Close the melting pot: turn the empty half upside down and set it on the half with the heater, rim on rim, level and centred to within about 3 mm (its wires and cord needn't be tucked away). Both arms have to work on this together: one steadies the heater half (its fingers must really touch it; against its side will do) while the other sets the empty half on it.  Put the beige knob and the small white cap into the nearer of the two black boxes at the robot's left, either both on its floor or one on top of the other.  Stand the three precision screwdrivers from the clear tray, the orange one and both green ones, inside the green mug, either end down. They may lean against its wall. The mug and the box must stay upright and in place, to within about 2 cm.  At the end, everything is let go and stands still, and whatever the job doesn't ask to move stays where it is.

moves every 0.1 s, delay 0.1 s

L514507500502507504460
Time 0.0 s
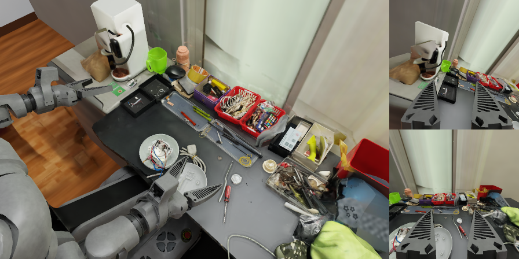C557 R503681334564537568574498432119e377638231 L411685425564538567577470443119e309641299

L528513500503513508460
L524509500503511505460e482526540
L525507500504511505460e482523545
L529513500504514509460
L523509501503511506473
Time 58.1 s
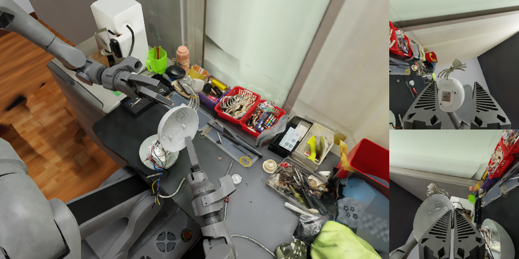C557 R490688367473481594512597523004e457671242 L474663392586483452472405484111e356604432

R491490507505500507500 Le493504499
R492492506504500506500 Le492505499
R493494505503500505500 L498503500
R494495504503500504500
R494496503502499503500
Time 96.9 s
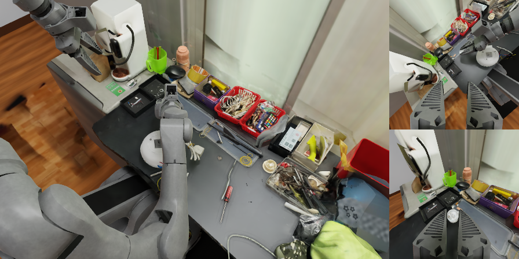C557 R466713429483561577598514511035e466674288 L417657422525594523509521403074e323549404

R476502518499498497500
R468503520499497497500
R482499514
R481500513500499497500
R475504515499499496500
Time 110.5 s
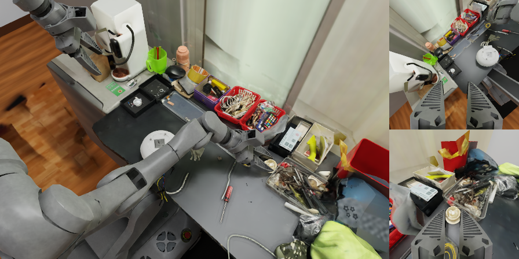C557 R570735366576564490487500401045e440665322 L417657422525594523509521403074e323549404

hold
hold
R490479503
R480458505
R473464513500494500500
R471480517501490499500
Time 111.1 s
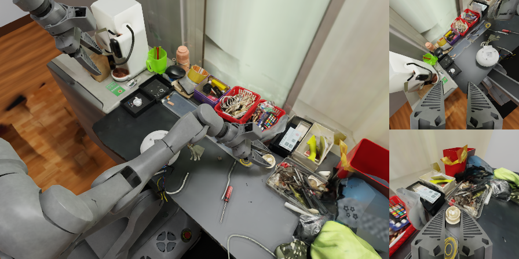C557 R565724368577564491489500401045e435665321 L417657422525594523509521403074e323549404

R472490516500489499500
R472493517500488499500
R472495519501487499500
R473497516501488499500
R473497517500487500500
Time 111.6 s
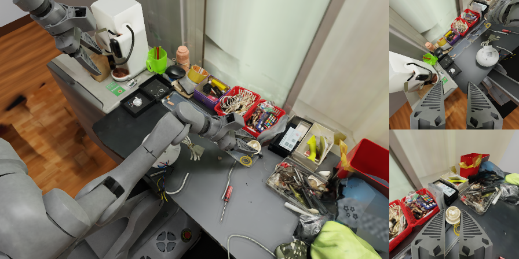C557 R551718378578562509509503400045e425669314 L417657422525594523509521403074e323549404

R472496520500486500500
R473496519501487499500
R473497519501487499500
R472497519500487499500
R473496519500487499500
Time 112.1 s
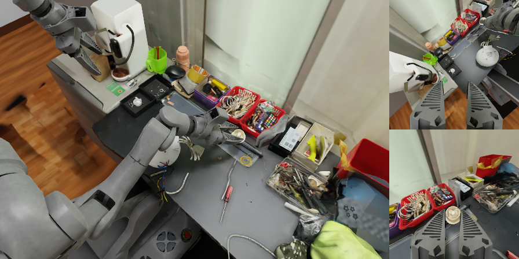C557 R537716389574560528532504405045e420673305 L417657422525594523509521403074e323549404

R473496519501487499500
R472496519501486498500
R473497518500487499500
R473498518500487499500
R471496520500486499500
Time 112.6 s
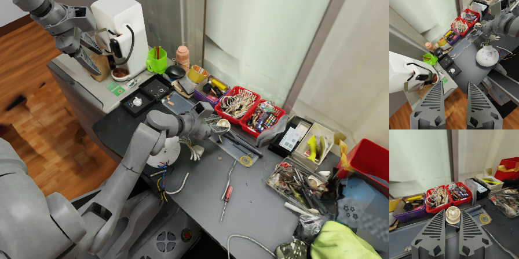C557 R522713401566558548555506417045e420677296 L417657422525594523509521403074e323549404

R472498517500487499500
R472498517500487499500
R470498519500486499500
R473498517500487499500
R473498517499487498500
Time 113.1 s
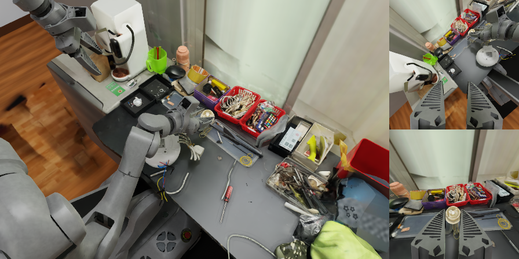C557 R508712410555557561572506430045e423679290 L417657422525594523509521403074e323549404

R471497519499486498500
R474497517500487499500
R474498516500487499500e521504492
R471499517500486498500e523503493
R475498516499487498500
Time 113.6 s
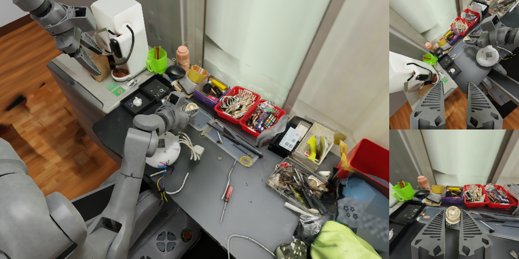C557 R492712419540557572586505449045e430681286 L417657422525594523509521403074e323549404

R475499516499487499500
R471500517499486499500
R474501514499487498500
R474502514499487498500
R472503515498487498500
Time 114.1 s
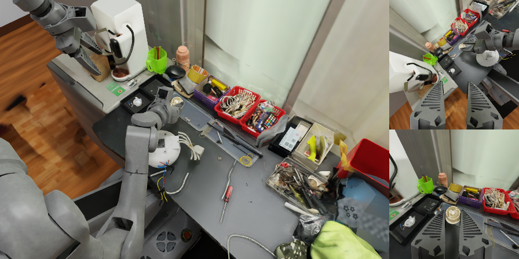C557 R477712427523557579596503471045e439681285 L417657422525594523509521403074e323549404

R475502514498488499500
R474501513499487499500e527496507
R472503514499486498500e529494507
R478502514499488498500
R477501514499488498500
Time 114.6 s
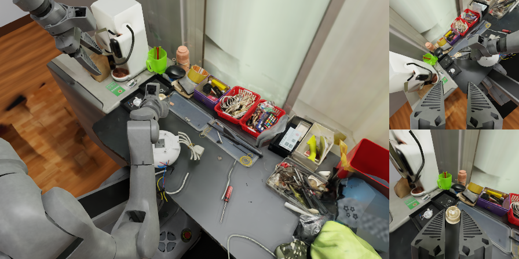C557 R461715433504560580600502494045e449680288 L417657422525594523509521403074e323549404

R472501515499487499500
R476500515499488499500
R477500515499488498500
R473501516499486498500
R478500516499488498500
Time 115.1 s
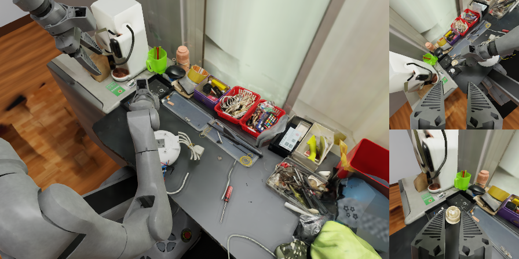C557 R444717439486562577599501517045e457676295 L417657422525594523509521403074e323549404

R483505516499489498500
R481509514500490499500
R486510513500492498500
R492506510500495498500
R498506507
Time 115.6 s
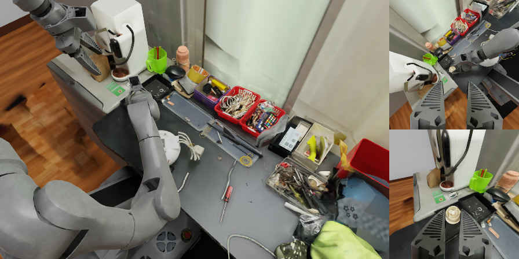C557 R433723444473564572594501534045e462672302 L417657422525594523509521403074e323549404

R501509504
R501511502500499500500
R500510501
R501508501
R501506502
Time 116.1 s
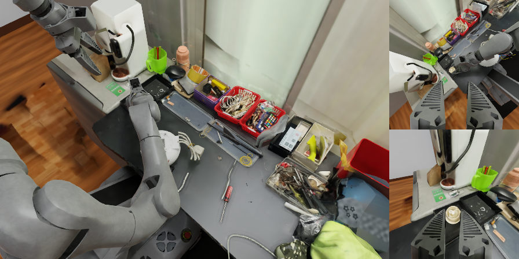C557 R432728446472564572593500536045e462672303 L417657422525594523509521403074e323549404

R500506501
R500506501
R500506500500499499500
R500506500
R501503501
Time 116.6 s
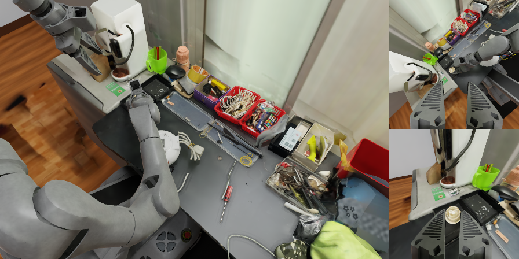C557 R432731446472564571593500536045e462672303 L417657422525594523509521403074e323549404

R502501501
hold
hold
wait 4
R501499501500500500514
R501499500500500500513
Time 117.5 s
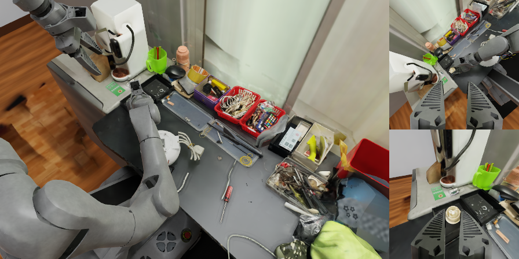C557 R432731446472564571593500537047e462672303 L417657422525594523509521403074e323549404

R500499500500500500509
hold
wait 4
R501487497
R502473495
R505463492
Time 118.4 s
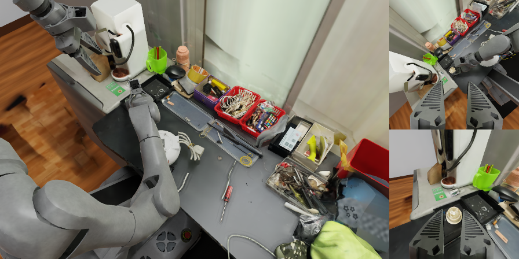C557 R432727445472564571593500537056e462672303 L417657422525594523509521403074e323549404

R506461490
R508459486
R508457484
R505475489
R502493496
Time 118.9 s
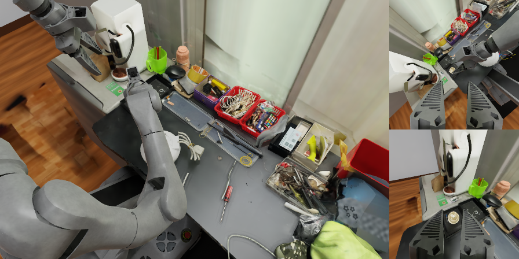C557 R435707439472564572593500537056e467670303 L417657422525594523509521403074e323549404

hold
hold
hold
hold
hold
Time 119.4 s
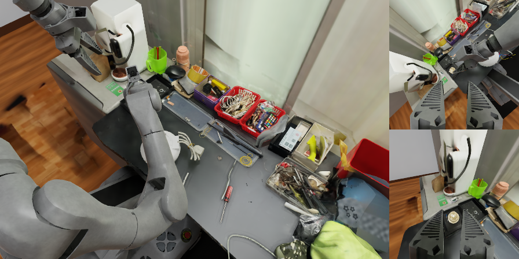C557 R435707439472564571593500537056e467670303 L417657422525594523509521403074e323549404

hold
hold
hold
hold
hold
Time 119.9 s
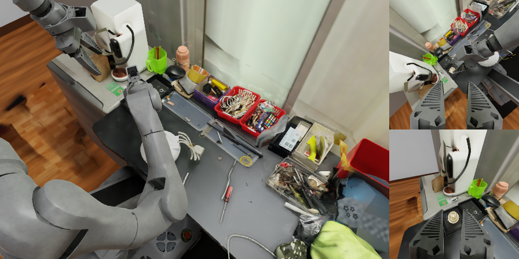C557 R435707439472564572593500537056e467670303 L417657422525594523509521403074e323549404

hold
hold
hold
hold
hold
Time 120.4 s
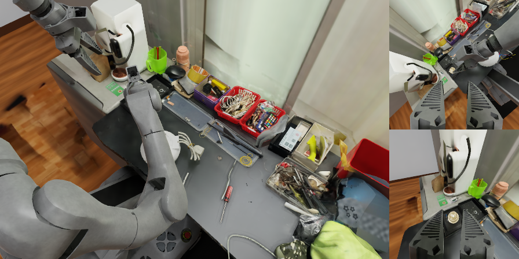C557 R435707439472564572593500537056e467670303 L417657422525594523509521403074e323549404

done
